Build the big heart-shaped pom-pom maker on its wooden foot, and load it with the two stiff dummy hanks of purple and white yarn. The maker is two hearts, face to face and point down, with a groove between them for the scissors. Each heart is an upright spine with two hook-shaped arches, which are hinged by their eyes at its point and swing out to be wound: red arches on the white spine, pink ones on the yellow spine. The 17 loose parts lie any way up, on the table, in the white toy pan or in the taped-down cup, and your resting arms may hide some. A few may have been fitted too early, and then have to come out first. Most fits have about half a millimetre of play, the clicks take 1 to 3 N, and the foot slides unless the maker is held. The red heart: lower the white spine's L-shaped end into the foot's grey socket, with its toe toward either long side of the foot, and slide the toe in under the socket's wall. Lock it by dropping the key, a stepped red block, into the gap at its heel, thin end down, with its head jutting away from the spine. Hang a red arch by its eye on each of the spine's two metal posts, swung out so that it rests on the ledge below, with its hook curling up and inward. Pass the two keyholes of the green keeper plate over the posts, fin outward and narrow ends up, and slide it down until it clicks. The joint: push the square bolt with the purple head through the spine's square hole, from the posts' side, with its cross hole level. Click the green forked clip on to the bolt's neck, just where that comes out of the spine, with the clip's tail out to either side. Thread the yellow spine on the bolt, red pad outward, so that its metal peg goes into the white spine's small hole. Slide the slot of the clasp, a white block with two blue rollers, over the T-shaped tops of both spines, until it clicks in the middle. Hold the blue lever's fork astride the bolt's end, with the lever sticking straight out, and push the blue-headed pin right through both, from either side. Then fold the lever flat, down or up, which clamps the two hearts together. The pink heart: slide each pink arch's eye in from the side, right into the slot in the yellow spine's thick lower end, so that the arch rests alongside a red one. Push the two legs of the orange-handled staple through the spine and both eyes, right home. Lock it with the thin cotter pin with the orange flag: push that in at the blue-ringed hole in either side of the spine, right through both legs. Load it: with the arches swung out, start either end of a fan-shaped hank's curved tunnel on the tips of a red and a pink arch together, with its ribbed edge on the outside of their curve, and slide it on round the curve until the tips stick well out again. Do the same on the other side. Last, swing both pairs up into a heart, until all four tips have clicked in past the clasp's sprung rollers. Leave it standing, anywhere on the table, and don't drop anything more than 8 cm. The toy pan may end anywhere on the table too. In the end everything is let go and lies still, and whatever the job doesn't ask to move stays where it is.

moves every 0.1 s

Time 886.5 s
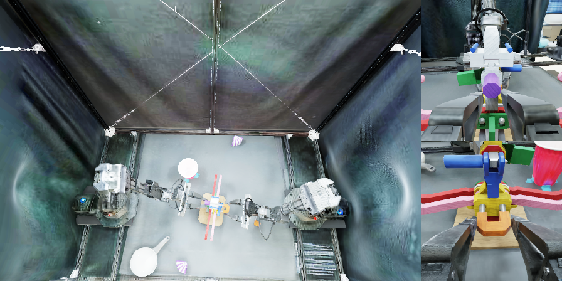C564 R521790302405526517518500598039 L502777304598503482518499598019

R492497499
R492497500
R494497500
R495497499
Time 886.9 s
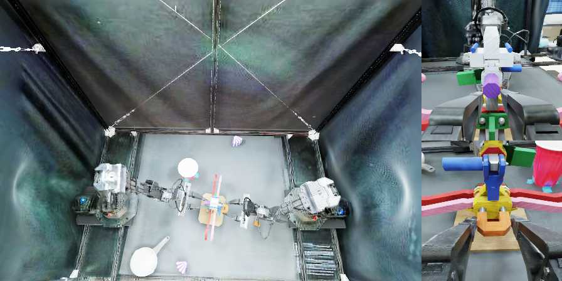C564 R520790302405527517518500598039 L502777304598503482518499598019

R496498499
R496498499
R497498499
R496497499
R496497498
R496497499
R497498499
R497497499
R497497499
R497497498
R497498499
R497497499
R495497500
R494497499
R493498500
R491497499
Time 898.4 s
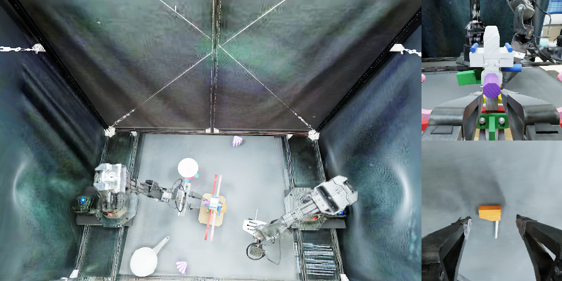C564 R562807285505597522404499527054 L502777304598503482518499598019

R505511504
R505510504
R505510504
R505507503
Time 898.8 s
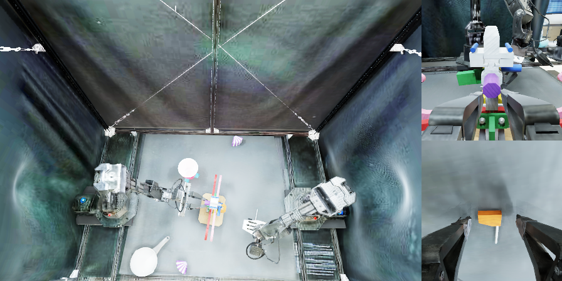C564 R562810286505597522403499526054 L502777304598503482518499598019

R505504503
R505502502
R505502502
R504502502
R505502503
R504502502
R504502502
R505502502
R504501502
R504502502
R504502502
R504502502
R504502502
R504501502
R504502502
R504502502
R504502502
R504502502
R504501502
R504501502
R505502502
R505502502
R504502502
R504502502
R505502502
R505502503
R504502502
R505502503
R504501502
R504502502
R504502502
R505502503
R505502502
R505502503
R505502502
R504501502
R507503502
R509505503
R508505503
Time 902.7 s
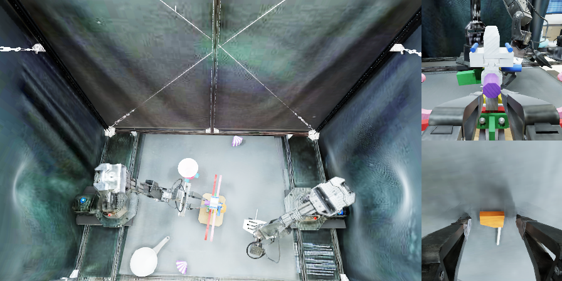C564 R563811286505597522403499526054 L502777304598503482518499598019

R506503502
R506502502
R505502502
R505502501
R505502501
R505502501
R505501502
R505501501
R505501501
R504501502
R505502502
R505502501
R505502501500500499460
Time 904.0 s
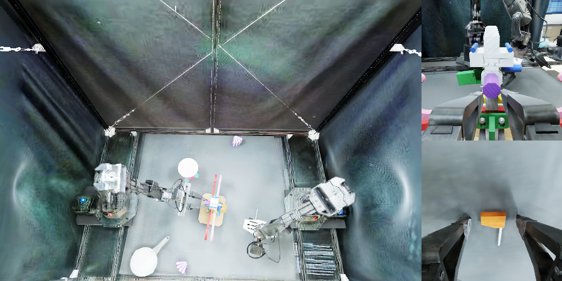C564 R563812286505597522404499526047 L502777304598503482518499598019

R504501501500500500460
R504501502500500499461
R504501502500500499472
R505501501500500499472
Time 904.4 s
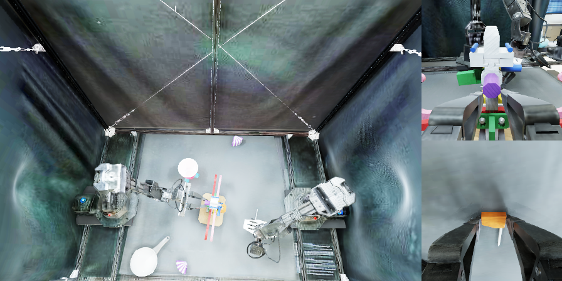C564 R563812286505597522404499526029 L502777304598503482518499598019

R504501501500500500472
R504501501
R505501501
R504501501
R505501501
R505501502
R504501501
R504501501
R505501501
R505501502
R505501501
R504501501
R504501501
R504501501
R504486501
R505472502
R502460502502500502490
R496456502503499504490
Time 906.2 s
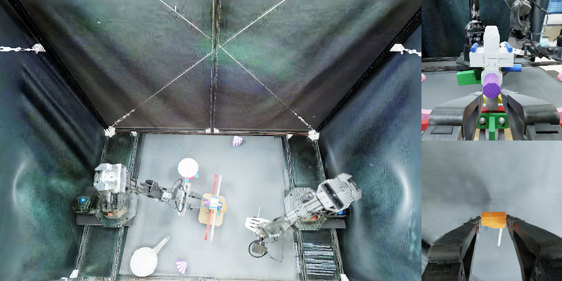C564 R564802288505597524404498527029 L502777304598503482518499598019

R484463502507499510490
R472472501509499515490
R463479498510498518490
R459481495510497519490
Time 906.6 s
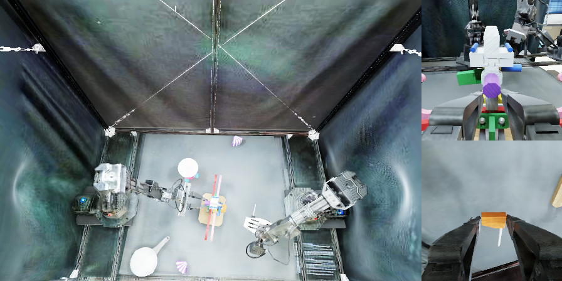C564 R555793289489593534406479527029 L502777304598503482518499598019

R458484491509496519490
R457486488507496519490
R469490489504496514490
R469490487503496514490
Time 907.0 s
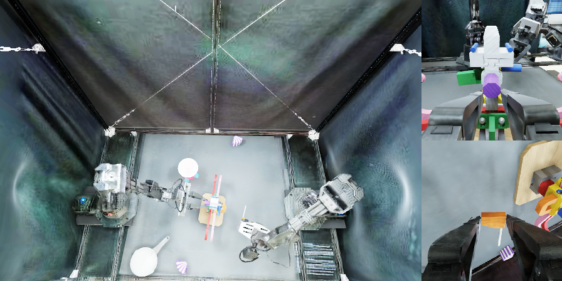C564 R543789287470586541411459522029 L502777304598503482518499598019

R465490483503496515490
R469492483503496513490
R469493480502495514490
R466493476501494515490
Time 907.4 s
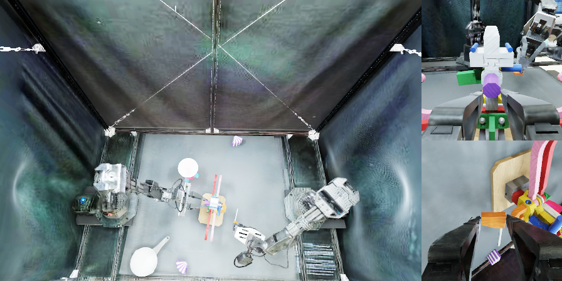C564 R532787282455579542419444518029 L502777304598503482518499598019

R468494476501494514490
R470499475500494512490
R471502474500494511490
R473504476499494510490
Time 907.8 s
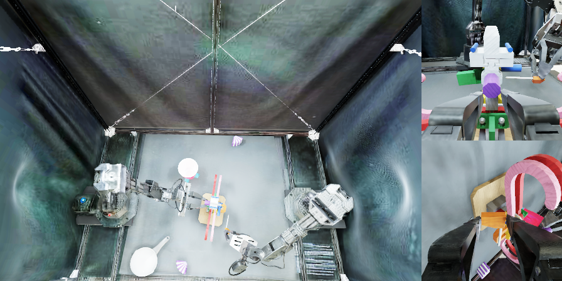C564 R522788275443572540426434514029 L502777304598503482518499598019

R477503478499495508490
R482503488499496505490
R487504496500498503490
R489504500
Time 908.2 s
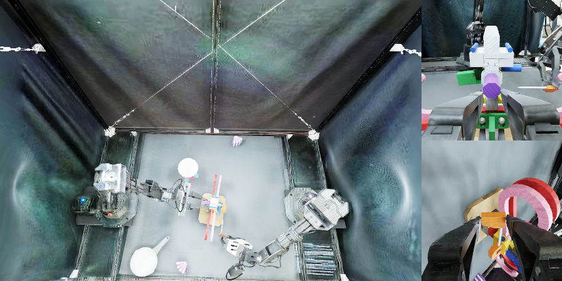C564 R517791271438569537429431511029 L502777304598503482518499598019

R490502502
R491501503
R490501502
R491502502
